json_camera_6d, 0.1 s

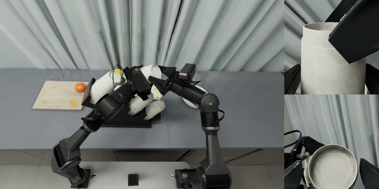R 54 -81 571, -84 -50 23, 51 -57 64, 70. L 13 -75 609, 54 -53 66, 51 83 25, 76. Camera 883, 3 -56 -83
{"right": {"position": [0.054, -0.081, 0.571], "rotation": [0.189, -0.650, -0.736, 0.514, -0.573, 0.638], "gripper": 0.070}, "left": {"position": [0.013, -0.075, 0.609], "rotation": [0.672, -0.198, -0.714, 0.507, 0.825, 0.248], "gripper": 0.076}}

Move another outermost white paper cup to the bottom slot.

{"right": {"position": [0.053, -0.082, 0.574], "rotation": [0.175, -0.644, -0.745, 0.524, -0.580, 0.624], "gripper": 0.065}, "left": {"position": [0.013, -0.075, 0.609], "rotation": [0.673, -0.198, -0.713, 0.506, 0.826, 0.248], "gripper": 0.071}}
